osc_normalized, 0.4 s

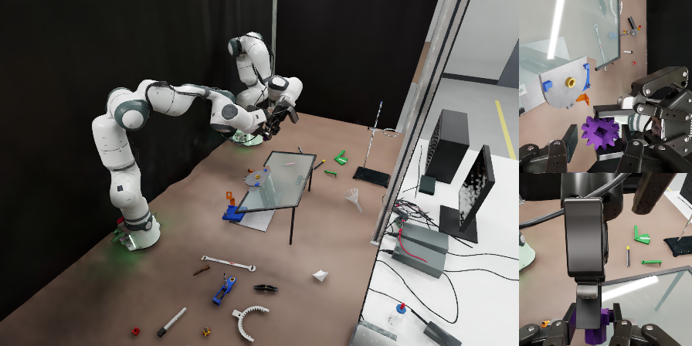R 343 74 378, 11 74 -66, 99 -15 0, 41. L 341 84 375, -10 -83 -55, -8 -54 84, 51. Camera 954 -1103 1122, -39 70 -60, 88 48 0

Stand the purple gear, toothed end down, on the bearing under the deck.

[-0.002, 0.002, 0.002, 0.000, 0.000, 0.000, 1.00, 0.000, 0.000, 0.000, 0.000, 0.000, 0.000, -0.15]
